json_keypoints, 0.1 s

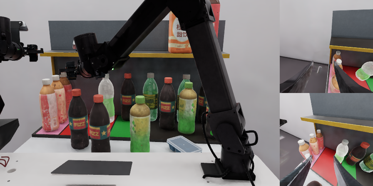R 334 124 257, 87 42 -26, 44 -90 0, 54. L 370 346 314, 97 12 -19, 12 -99 -1, 54. Camera -465 -119 404, 96 5 -27, 5 -100 0
{"right": {"points": [229.9, 73.0, 288.0, 318.1, 157.0, 257.2, 350.5, 90.2, 257.4]}, "left": {"points": [253.0, 331.1, 336.8, 374.4, 309.1, 313.5, 365.3, 382.8, 314.4]}}

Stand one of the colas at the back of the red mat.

{"right": {"points": [227.4, 6.9, 304.1, 318.9, 88.2, 275.5, 349.2, 19.8, 275.7]}, "left": {"points": [269.2, 269.8, 319.8, 390.9, 242.9, 303.1, 384.2, 318.0, 303.6]}}
